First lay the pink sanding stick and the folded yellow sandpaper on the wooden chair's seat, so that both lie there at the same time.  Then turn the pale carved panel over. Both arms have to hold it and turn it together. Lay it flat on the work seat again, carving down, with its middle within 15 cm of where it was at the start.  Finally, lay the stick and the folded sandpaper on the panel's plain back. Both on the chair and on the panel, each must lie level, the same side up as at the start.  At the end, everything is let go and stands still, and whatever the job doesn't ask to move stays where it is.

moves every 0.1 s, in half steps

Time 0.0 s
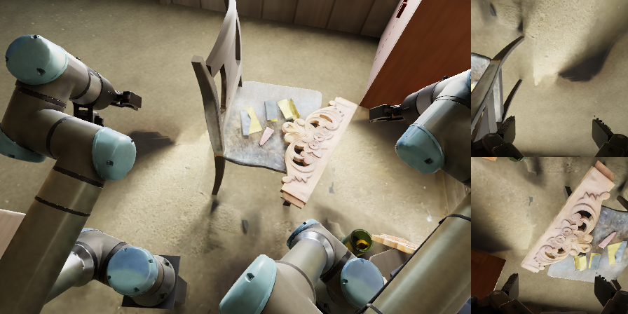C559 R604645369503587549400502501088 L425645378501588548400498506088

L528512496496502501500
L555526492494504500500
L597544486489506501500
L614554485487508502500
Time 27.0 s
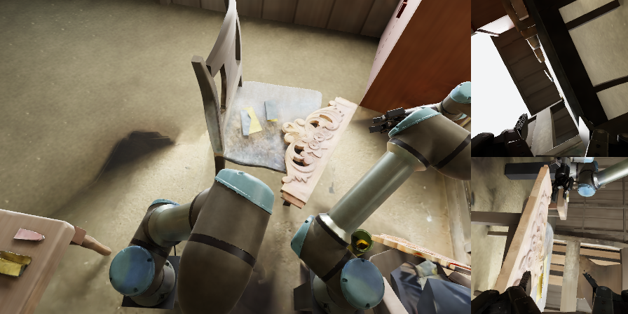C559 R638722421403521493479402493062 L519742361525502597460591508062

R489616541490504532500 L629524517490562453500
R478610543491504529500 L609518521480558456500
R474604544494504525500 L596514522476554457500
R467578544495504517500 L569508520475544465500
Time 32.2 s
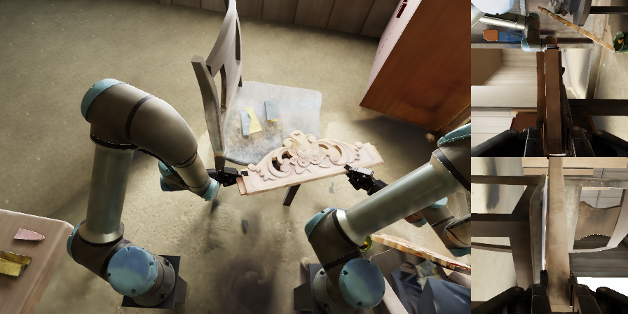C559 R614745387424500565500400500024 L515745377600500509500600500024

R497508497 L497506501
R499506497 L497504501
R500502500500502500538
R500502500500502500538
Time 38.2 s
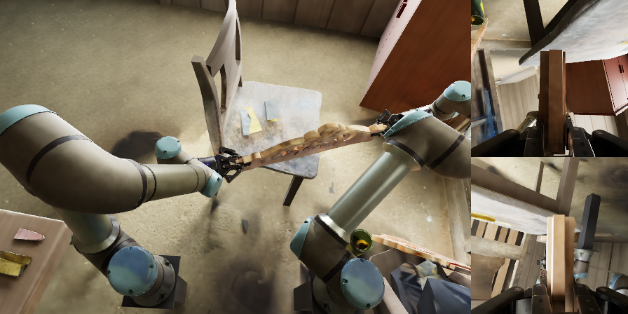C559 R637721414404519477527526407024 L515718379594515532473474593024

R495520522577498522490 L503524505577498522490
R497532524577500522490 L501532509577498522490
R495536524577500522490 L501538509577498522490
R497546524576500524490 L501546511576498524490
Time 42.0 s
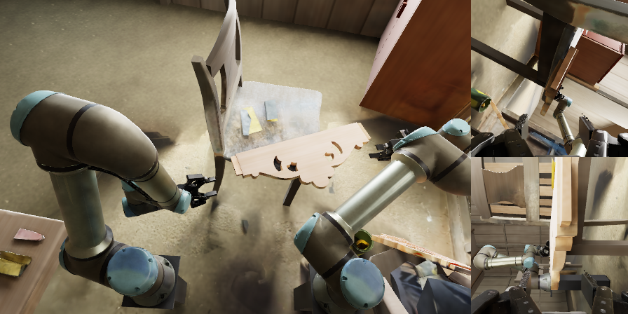C559 R648744403401499489499600500062 L484740362594514532496414551062

R522470429 L416456428423488486500
R516474442 L396456457429472486500
R513478452 L389456474433462487500
R508488475 L377460491442450486486
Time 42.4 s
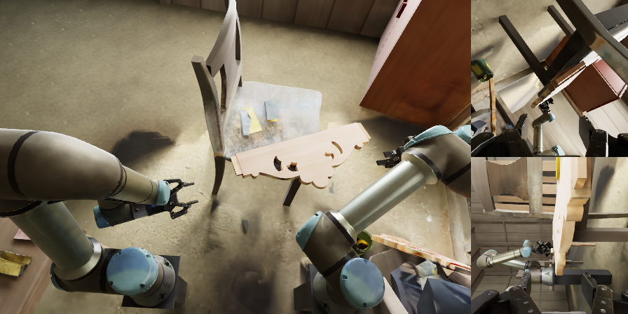C559 R650740393401499489499600500062 L466733354589522540478445581062

R504492489 L373464496445444487486
R502496501 L365472496452438485486
L361474494454436486500
L359480488459432485500
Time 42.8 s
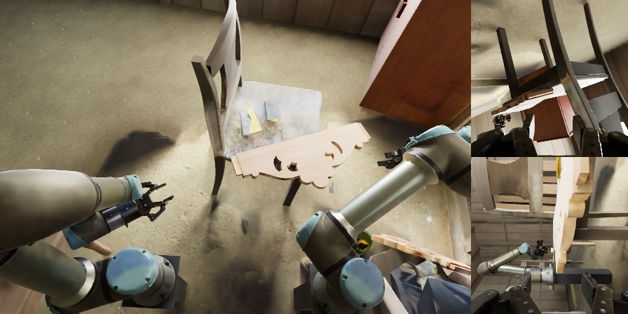C559 R651739393401499489499600500062 L442727353572530563443474578048

L359482483459432485500
L362486474461430484500
L362486472462432482500
L365490468460432479500
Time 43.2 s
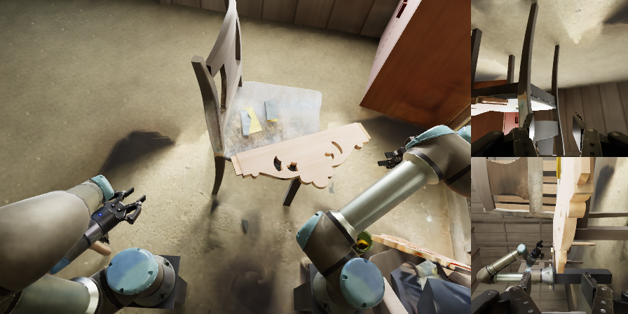C559 R651739393401500489500600500062 L417725348544542579413498550048

L363492468461434477500
L365494464460434475500
L361496461460436473500
L359498460459436470500
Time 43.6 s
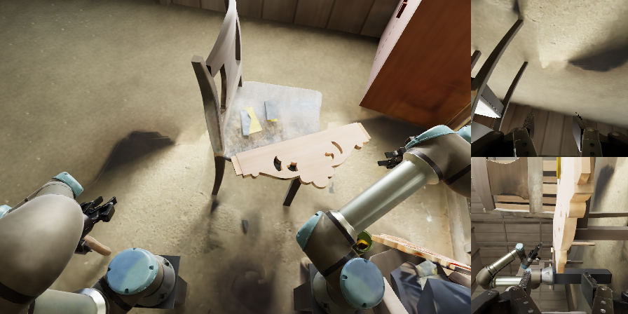C559 R651739393401500489500600500062 L392723342519557580403521508048

L356502457459438470500
L354506459459438470500
L349508459458440472500
L349514466458440472500
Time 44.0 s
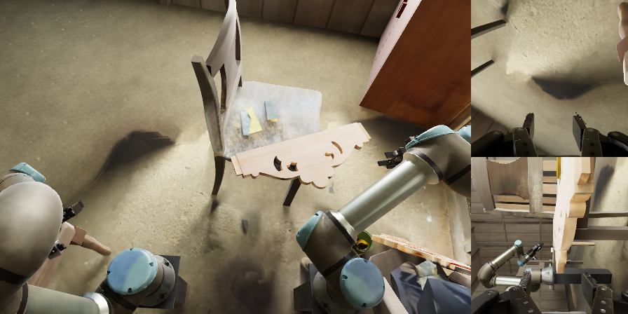C559 R651739393401500489500600500062 L366724334503575567413534465048

L349516467460442475500
L351526466458442474500
L353528462457442476500
L363538455453440477500
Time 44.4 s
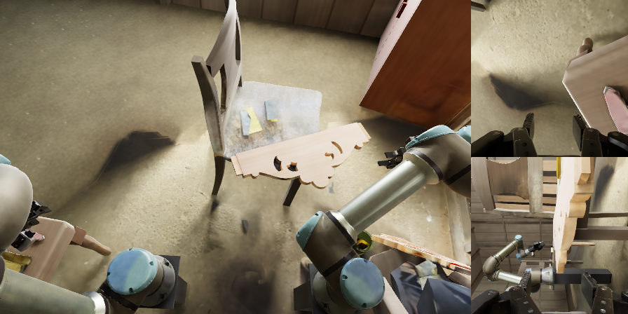C559 R651739393401500489500600500062 L339728328495590544438532428048

L373542452452440479500
L397556455450444480500
L413564462450448480500
L449568476455460484500
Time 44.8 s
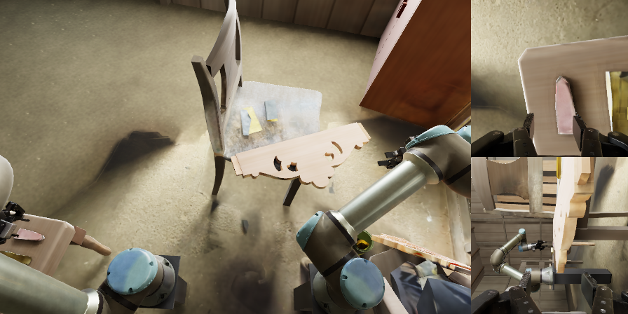C559 R651739393401500489500600500062 L320738321497599513471511405048

L469564484462468488500
L494540494479484493500
L497518497490494497500
hold
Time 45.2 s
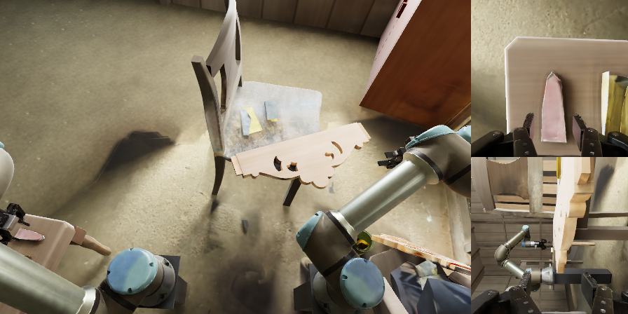C559 R651739393401500489500600500062 L318744319500600500481500402048

hold
hold
hold
L502518501
L502534501
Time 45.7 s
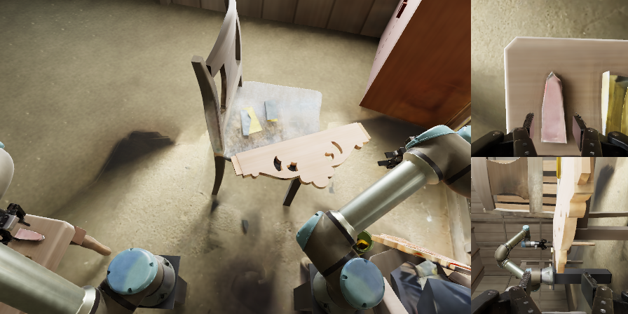C559 R651739393401500489500600500062 L318746319500600500480500402048

L503544499
L500540500
L500530500
L500524500
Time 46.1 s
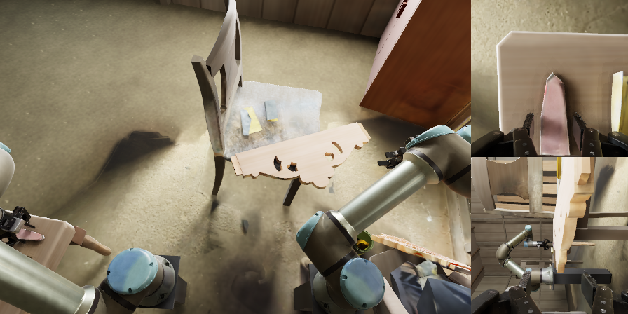C559 R651739393401500489500600500062 L318752319500600500480500402048

L503512499
L503508499
L500502500500500500460
L500500500500500500460
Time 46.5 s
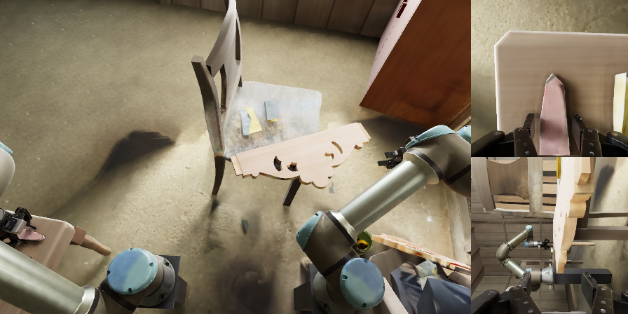C559 R651739393401500489500600500062 L318753319500600500480500402040

L500500500500500500461
L500500500500500500475
L500500500500500500475
L500500500500500500475
L500474500
L500448500
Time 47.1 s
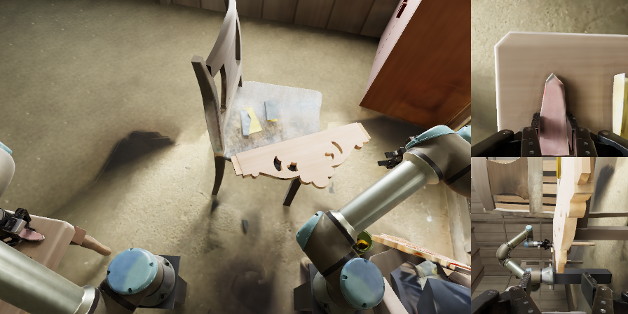C559 R651739393401500489500600500062 L318751319500600500480500402033

L512410508500504500490
L523394513500510500490
L563400534500524500490
L589420549502534501490
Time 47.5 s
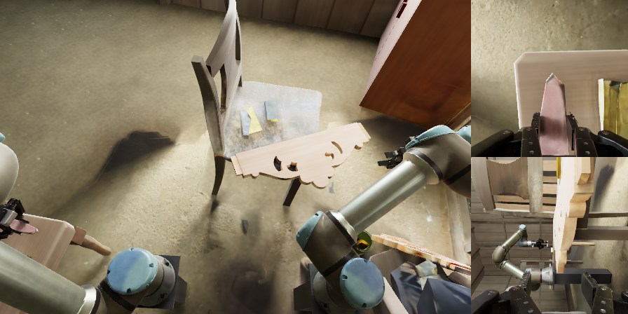C559 R651739393401500489500600500062 L325735322501600499472500404033

L623452563502546501490
L630470568502550501490
L637484570500552500490
L637484572500550500490
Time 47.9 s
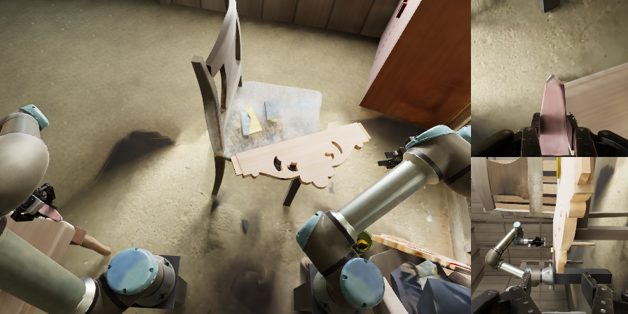C559 R651739393401500489500600500062 L348729334500600500444500417033

L638484568500550500490
L640486567500552500490
L643486559500552500490
L644488555502552501490
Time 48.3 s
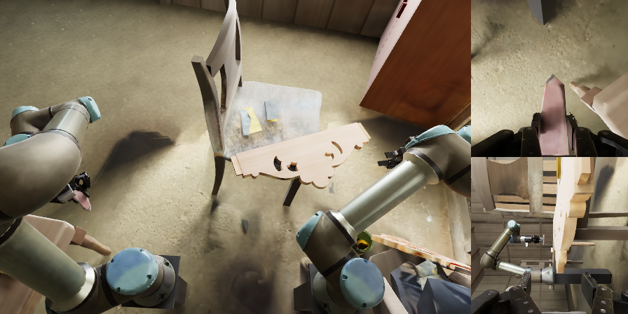C559 R651739393401500489500600500062 L374727346500600499421500439033

L646490548502552501490
L647492546502552501490
L649492538500552500490
L651492534500552500490
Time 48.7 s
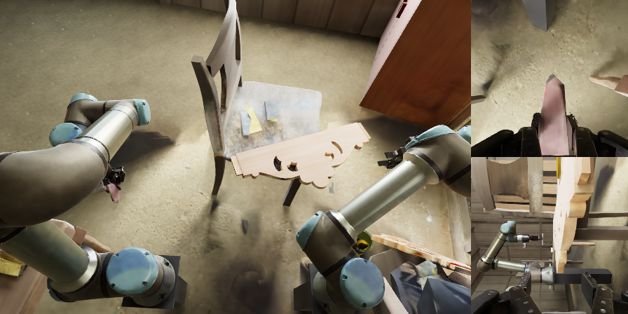C559 R651739393401500489500600500062 L400725354500600500405500467033

L652494529500552500490
L653496527500552500490
L653496520500552500490
L654498517500552500490
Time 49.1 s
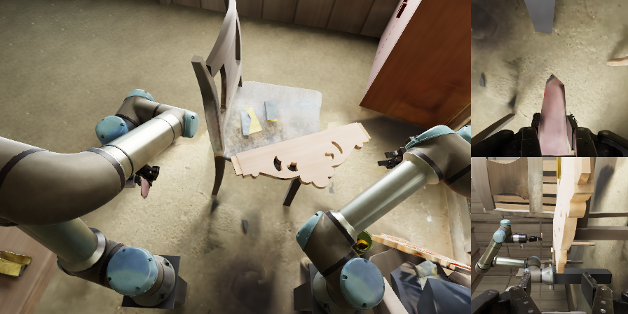C559 R651739393401500489500600500062 L428725358500600500400500500033

L654498510500552500490
L654500510500550500490
L655500515500552500490
L654500517500552500490
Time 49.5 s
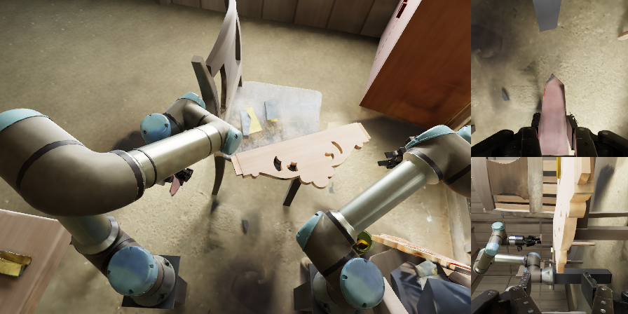C559 R651739393401500489500600500062 L455724360500600500405500531033

L654500523500554500490
L654500525500552500490
L651500534500552500490
L649500538500552500490
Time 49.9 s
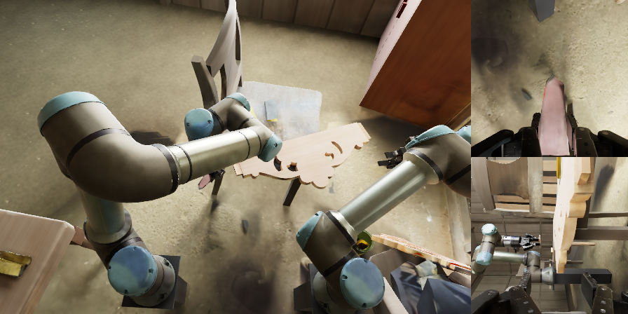C559 R651739393401500489500600500062 L483724366500600500420500560033

L645500552500554500490
L643502559500554500490
L631502577500554500490
L626504587500552500490
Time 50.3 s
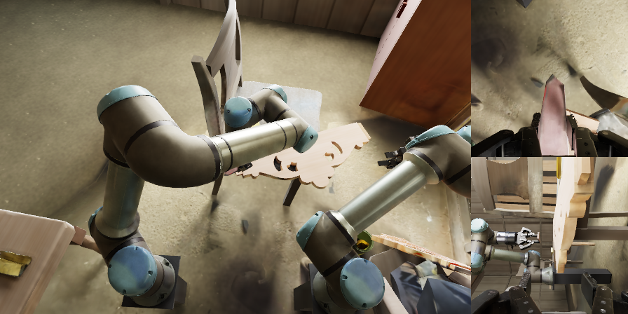C559 R651739393401500489500600500062 L508724377500600500445500583033

L616512593500550500490
L610520591500546500490
L581548569500532500490
L559570552500520500490
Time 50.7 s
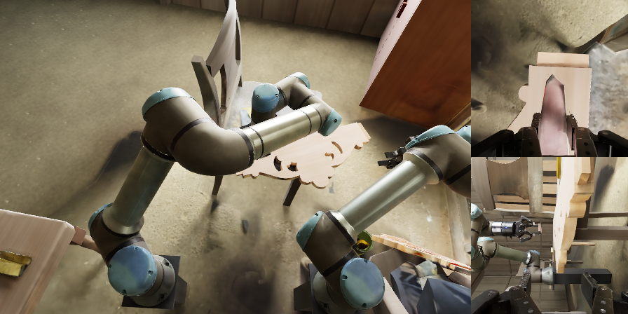C559 R651739393401500489500600500062 L526730392500600500468500595033

L528582525499508502490
L520574517
L505550506
L503534503
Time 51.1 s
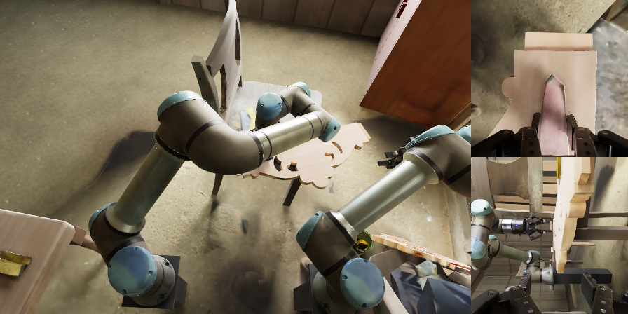C559 R651739393401500489500600500062 L529741395500600500470500595033

L500514500500500500517
L500506500500500500517
L498500499500500500517
L500500500500500500511
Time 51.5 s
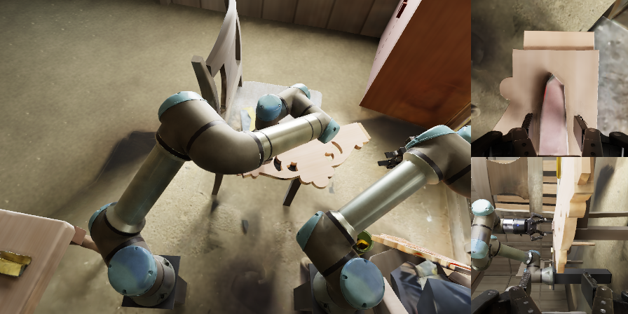C559 R651739393401500489500600500062 L529743395500600500470500595050

hold
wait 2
L500474500
L498446499
L480412483501492498500
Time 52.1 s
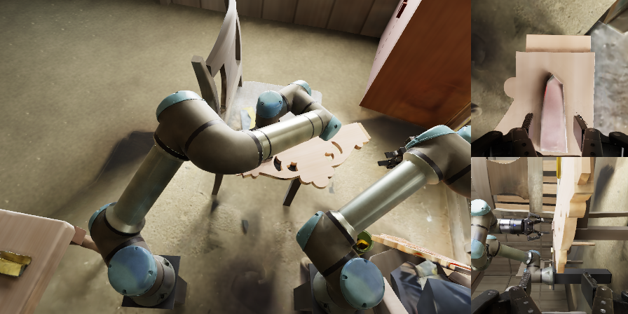C559 R651739393401500489500600500062 L528737395500600500470500595050

L463400470501486498500
L427420438501470496538
L406450418503462497538
L384482403503452497537
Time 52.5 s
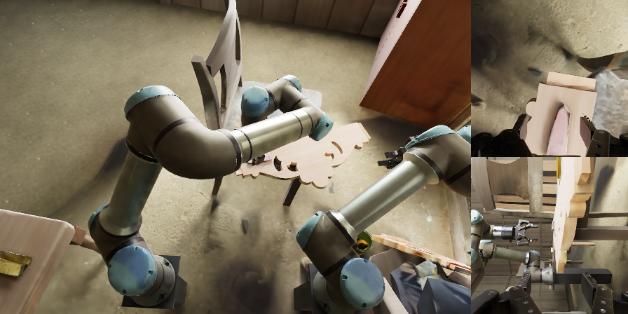C559 R651739393401500489500600500062 L515725383501600501453500588071

L381492404503452497523
L371500416503450497510
L364500426504450495500
L356500445505448497500
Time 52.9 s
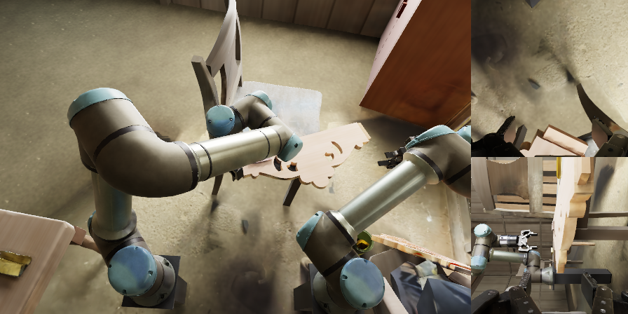C559 R651739393401500489500600500062 L492724369503600504428499569087

L351500454505448497500
L348500463504450499500
L346500469505450497500
L344500476505450497500
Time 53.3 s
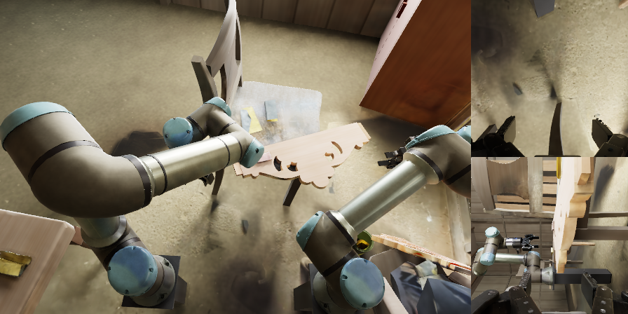C559 R651739393401500489500600500062 L465724362502600508410499543087

L345500481505450497500
L343500485504450499500
L343502487504450499500
L342502484506450500500
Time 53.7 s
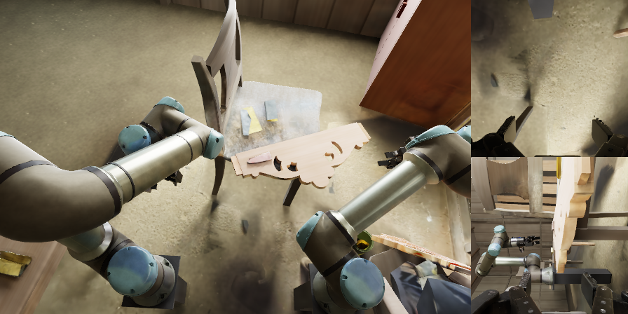C559 R651739393401500489500600500062 L437724359500599511401499513087

L343502480506452500500
L345500473506452502500
L346502469504450501500
L347502459504448501500
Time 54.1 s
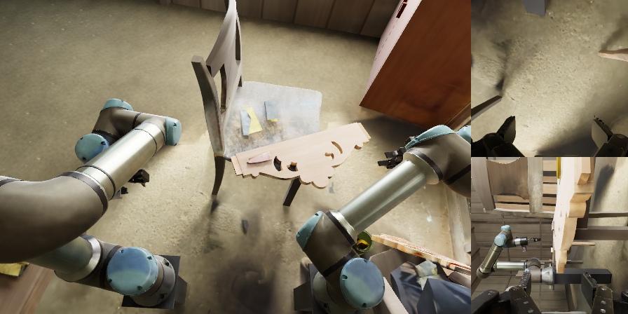C559 R651739393401500489500600500062 L409725354496599514402498482087

L349504455504448499500
L353504446504450501500
L355504440504450501500
L361504429503450503500
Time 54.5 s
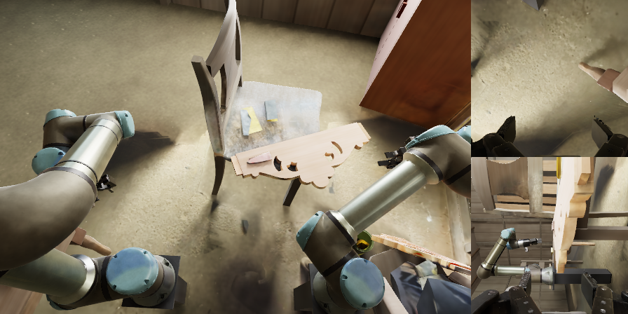C559 R651739393401500489500600500062 L382725344490599514412498452087

L363506424506450502500
L369508415505450504500
L371508411505450504500
L375506404503450503500
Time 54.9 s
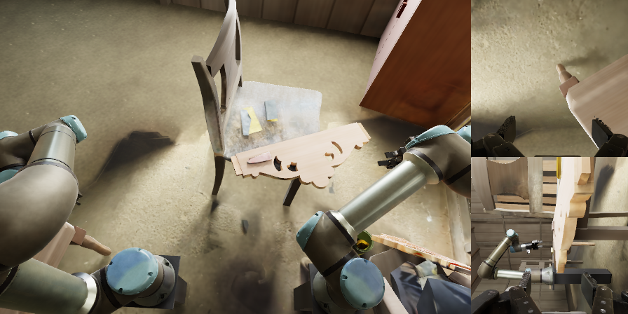C559 R651739393401500489500600500062 L358726329484598513431499427087

L376506401503452503500
L379508397503452503500
L380508400503452503500
L380512400503452503500
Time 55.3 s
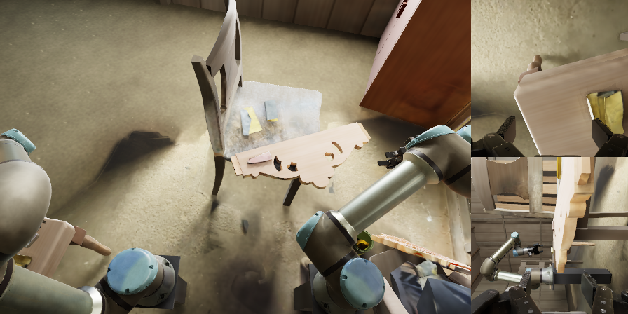C559 R651739393401500489500600500062 L336727311478597510456499410087

L382514400503452503500
L400538412501460503500
L414558425501468503500
L447572454500484500500
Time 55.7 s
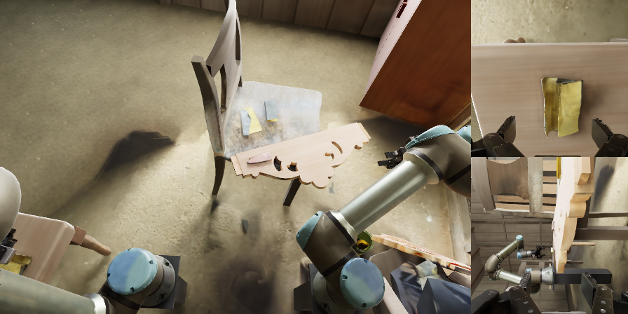C559 R651739393401500489500600500062 L319734296475597505478500402087

L467566471500492500500
L492540493
L497518497
hold
